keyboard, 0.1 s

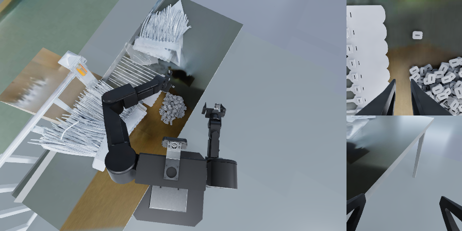R 279 1139 424, 9 36 93, 100 0 -10, 99. L -42 1156 548, 14 98 16, 85 -4 -52, 20. Camera 1212, 1 96 29, 100 -1 0

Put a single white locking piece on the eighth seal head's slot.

L> d4 r2 s14 k1 x1
